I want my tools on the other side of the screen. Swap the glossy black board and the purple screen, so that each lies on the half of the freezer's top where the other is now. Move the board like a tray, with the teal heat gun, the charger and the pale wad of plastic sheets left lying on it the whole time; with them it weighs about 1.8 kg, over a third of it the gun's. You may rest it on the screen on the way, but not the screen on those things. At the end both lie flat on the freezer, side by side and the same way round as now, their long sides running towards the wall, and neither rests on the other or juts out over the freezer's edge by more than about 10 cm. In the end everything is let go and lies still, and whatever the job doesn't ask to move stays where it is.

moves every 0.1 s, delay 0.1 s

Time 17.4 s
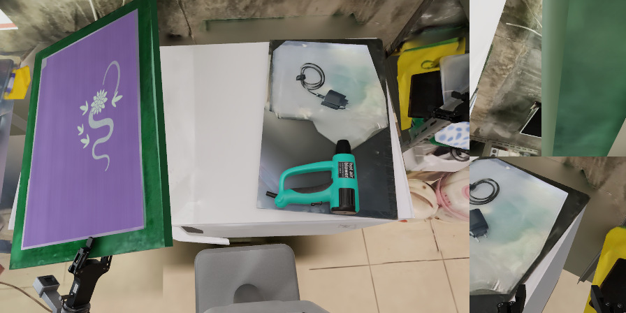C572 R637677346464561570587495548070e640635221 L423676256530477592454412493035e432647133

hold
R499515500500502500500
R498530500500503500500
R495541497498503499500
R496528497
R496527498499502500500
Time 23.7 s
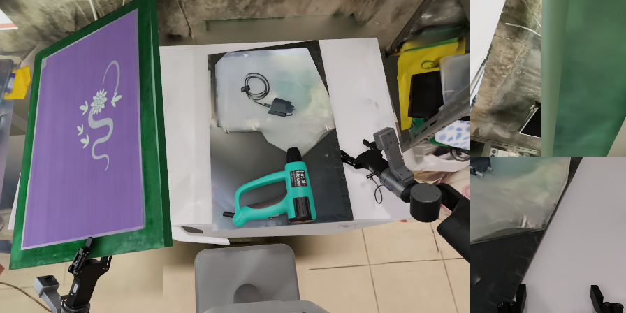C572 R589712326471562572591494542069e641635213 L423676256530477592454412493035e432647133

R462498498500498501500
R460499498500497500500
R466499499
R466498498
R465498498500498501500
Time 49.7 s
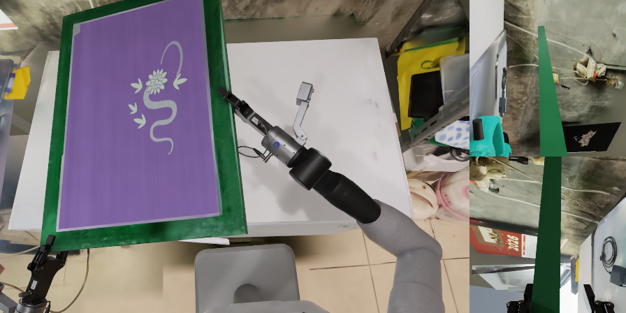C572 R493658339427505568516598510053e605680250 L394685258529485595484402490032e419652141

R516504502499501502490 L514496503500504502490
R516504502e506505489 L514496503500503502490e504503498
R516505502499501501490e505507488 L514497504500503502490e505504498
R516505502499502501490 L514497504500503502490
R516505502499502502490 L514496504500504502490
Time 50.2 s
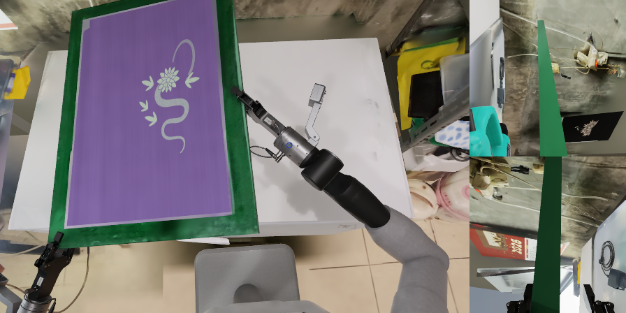C572 R501658339428503569513599510054e608681245 L400683259534486593487401490032e420653141

R517505502 L514496504500504502490
R517505502499501501490 L515497503500504502490
R517505501e505505488 L515497503500504502490
R516505501499502501490e503507487 L514497504500504502490
R515506502499502502490 L513497504499503502490
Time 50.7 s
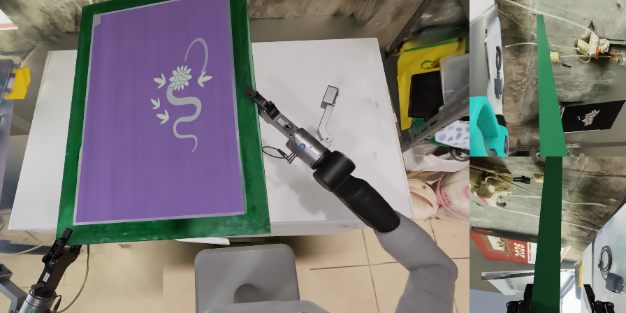C572 R508658339429500570511599511054e612681240 L406680261539486591489401489032e420652141

R515506502 L514497503499503502490
R516506502499501501490 L515498503500504502490e502503499
R516506502499501501490e503505488 L515498503500504502490e502504500
R517506501499502501490e501507487 L515497504500504502490
R516506501498502502490 L514497504499504502490
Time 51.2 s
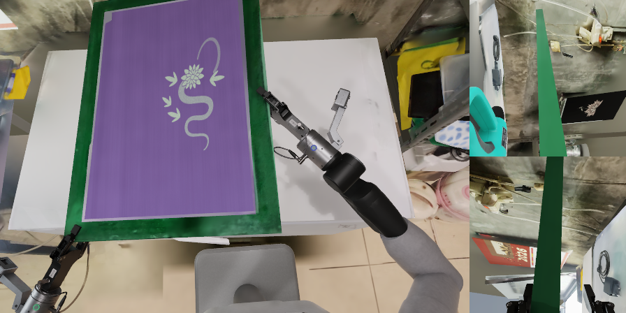C572 R515659340430498571509599511054e614683235 L411679263544487589492401490032e420653141

R516507501 L514498503499504502490
R516506501499501502490 L515497503500504502490
R514506501e500505489 L514498503500503502490
R515506502e499507489 L514499503499503502490
R515507502498502501490 L514499503499504502490
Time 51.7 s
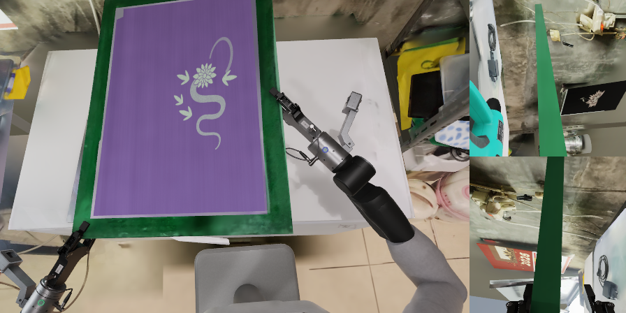C572 R523660340431497572507599511054e616684230 L417677265549488587494401490032e419652141

R516508501498502502490 L515499503499504502490
R516508501498501502490 L515498503499504502490e500503501
R516507501e500505488 L516498503499504502490e500504501
R516507501499501502490e497507488 L515498503500504502490
R516507501498502502490 L514498503500504502490
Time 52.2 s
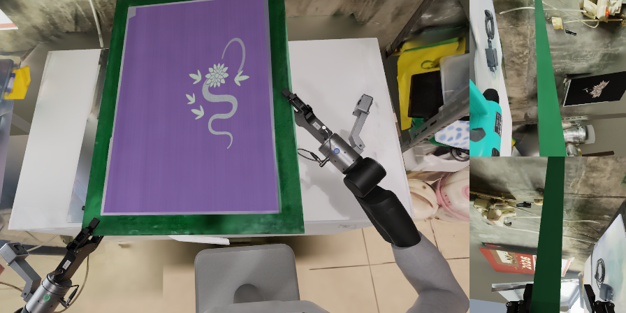C572 R529662340432496573505599510054e617685226 L422676266553490584496400491032e419653142

R515508501498502502490 L514499503500504502490
R515507501 L515499503499504502490
R516508501498501502490e497506489 L516499503499504502490
R517508500e494509488 L516499502499504502490
R516509500498502502490 L515499502499504502490
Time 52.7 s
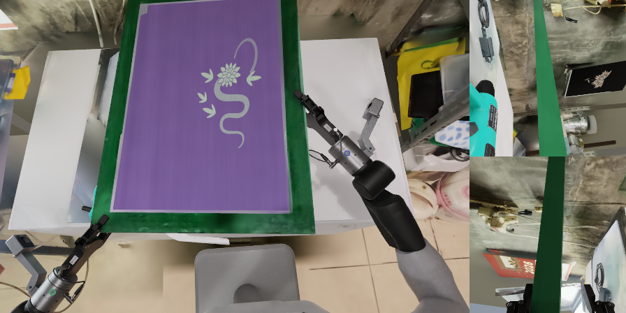C572 R537663340434494575502599510054e617686221 L429674268558492581498400491032e417652143

R515509501498502502490 L515500503499504502490
R515509501 L515500503499504502490
R516508501498501502490 L516499502499504502490
R515508500e494507491 L515499502499504502490e500504501
R514508500e491510490 L515500501499504502490e500504501
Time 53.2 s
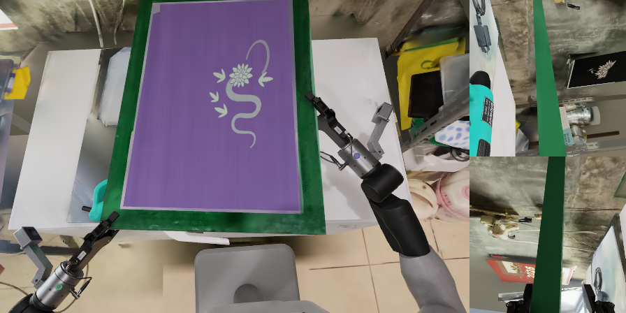C572 R544665340435493576500600509055e617687216 L434673269562494578500400492032e416652144

R515509500498501502490 L515500502500503502490
R515510500498501502490 L516500502499503501490
R515510500498501502490 L516500502499504502490
R515509500498501502490e495505492 L516500501499504502490
R516509500498501502490e492507492 L516500501499504502490
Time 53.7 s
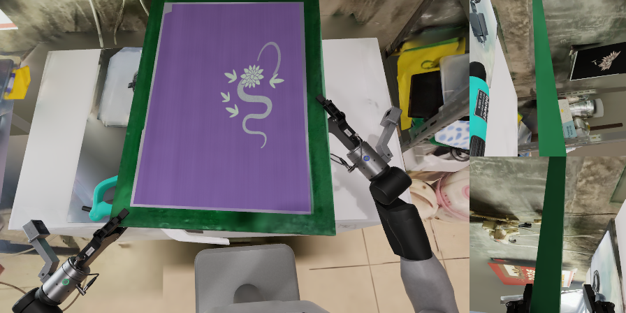C572 R551667339436492577498600509055e615689213 L440672271566496575503400492033e415652145

R515509500497501502490 L516500501499504502490
R514509500497501502490 L515501501499504501490
R514509500498501502490 L515502501499504501490
R515510499e493506493 L516502501498504502490
R515509499498501502490e491507494 L517501500498504502490
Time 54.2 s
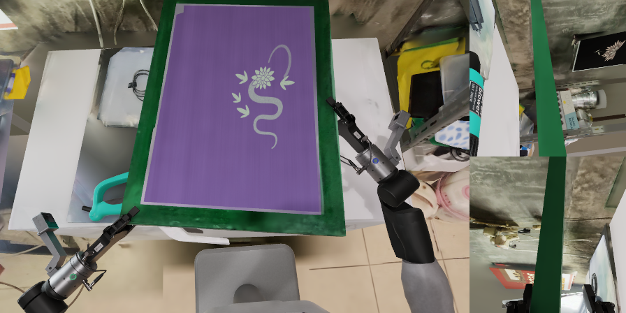C572 R558670339438492578497600507055e614691209 L446672272569498572504400493033e412652147

R515509500498501503490 L517502500499504502490e499504503
R514509500498501502490 L516502500499504501490e499506503
R514509499498501502490 L516501500499504501490
R515508499498501502490e494504495 L516501500499504501490
R514508499498501502490e492506497 L516501500499503501490
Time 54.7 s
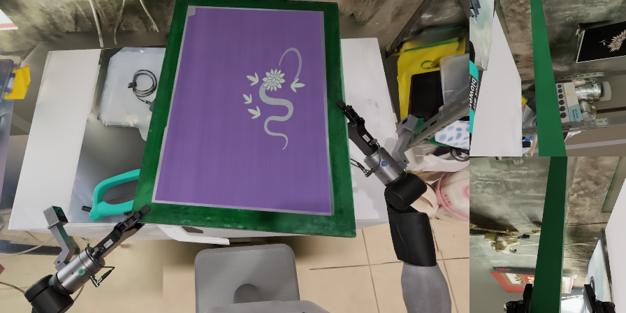C572 R565673339439492579495600506055e612692207 L452672273573501568506400495033e411653149

R513509500498501502490 L515502500499503501490
R514510499497500502490 L516503499498504501490
R514510499497500502490 L517503499498504501490
R514509499e495503497 L517503499499503501490
R514509499e493505498 L516504499499503502490
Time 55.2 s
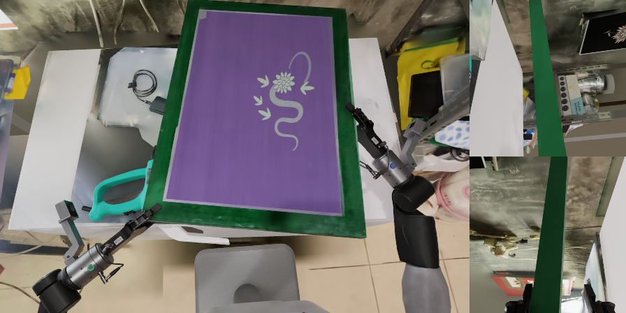C572 R572676338440493580494600504055e611693206 L458673273576503565507400496033e408652151

R514509499498501502490 L516504499499504502490
R514508499498501502490 L516503499498504501490
R513508499498501502490 L516503499498503501490e497504505
R513509499498500502490 L516504498499503501490e498504504
R513508499e495503500 L516504498499503501490
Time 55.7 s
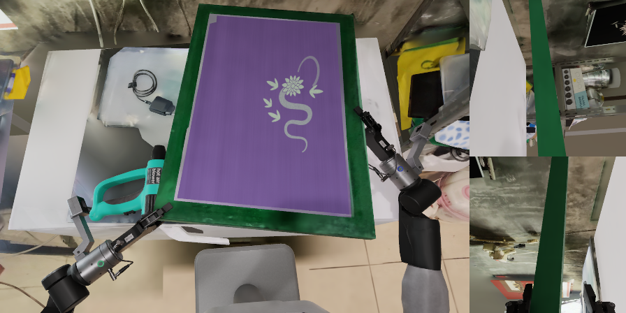C572 R577680338441494581493600503055e609694205 L463674274578505563508400498033e406652154

R514509499498500502490e494504500 L517505498498503501490
R513508499498501502490 L516506498498503500490
R513507499 L517506498498504500490
R513509499498500502490 L517506498499504501490
R513508498 L517505497499503501490
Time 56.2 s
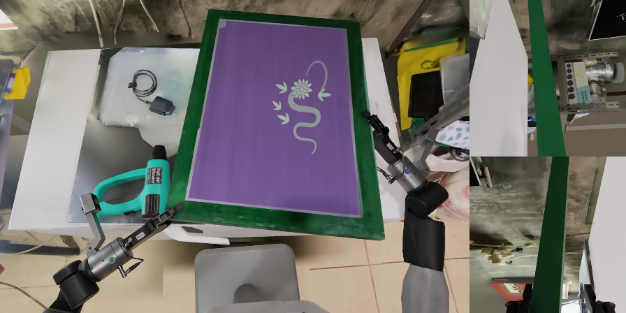C572 R585684337442495581492600501055e608695205 L470676274580507560509400500033e403652157

R512507498498500502490e499501501 L516505497498503501490
R512507498e498501501 L515506497498503500490
R510507499498500501490 L514507496499503500490
R509506499 L514507496499503500490
R509505499 L513505497
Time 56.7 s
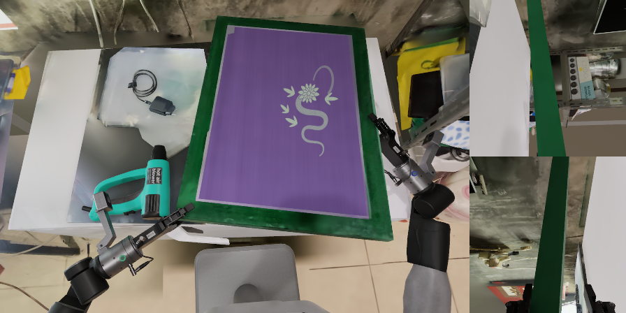C572 R590688336442497582493600499056e609695205 L475678274581508558508400502033e401652161

R508505499498499501490 L513505496499502501490
R507504500 L512504496499502500490
R507503500 L511504496499503500490
R506503499 L510504497
R505502499 L509504497
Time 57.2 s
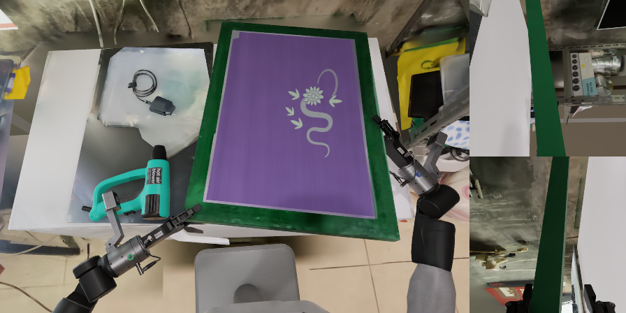C572 R594691336442499581493600497056e610694205 L480680274582508556508400503033e399651163

R504502499499500501490 L508504497499502501490e501505501
R504501499 L508503497e501505501
R503501499 L507503497
R503502499 L507503496
R503502499 L507503497499502500490
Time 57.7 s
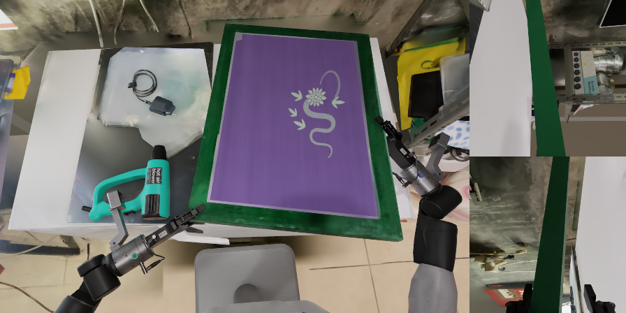C572 R596692336442499582493600496056e611693205 L482681274583509555508400504033e399653165

R503501499e508494499 L507503497
R503501499e509493499 L507503497
R502502499499499501490 L506503497
R501503499496499500490 L505504497497501500490
R500505499493499499490 L504505497495501498490e501503499
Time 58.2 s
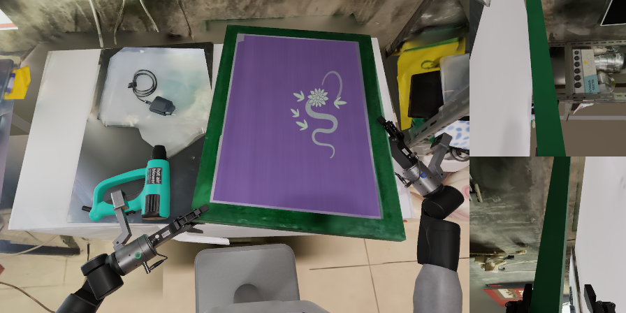C572 R598692336442499582493600496056e613692205 L483682274583509554507400505033e398653166

R499507498494499498490 L502506497495501499490e502504499
R498509498494499497490 L501507497495500498490
R498510498492499497490 L501508497494500498490
R499509498493499498490 L502508497494500498490
R499507498496499499490e500500501 L502507497496501500490
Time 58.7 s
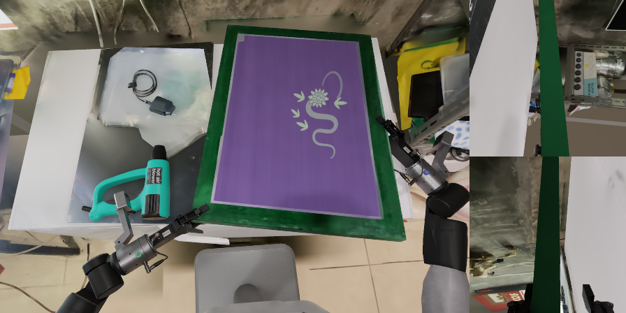C572 R598693336442509581497599487052e616689205 L484682274584509554502401513031e398653167

R499507498e498502501 L501506497
R499505498 L501505497
R499505498 L501505497
R499505498 L501505497
R499505499 L501505497
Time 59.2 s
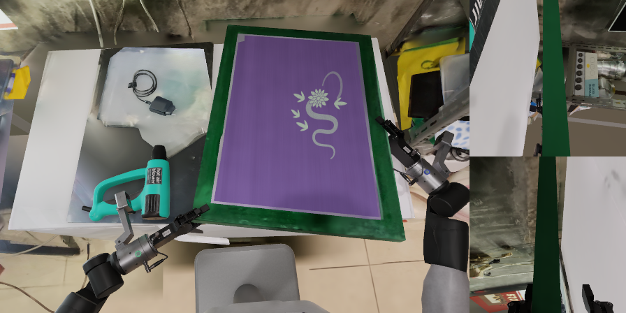C572 R598693336442511581498599486052e616689205 L484683274584509554501401515031e397653167

R499504499 L501504498
R499502499 L501502499
hold
hold
hold
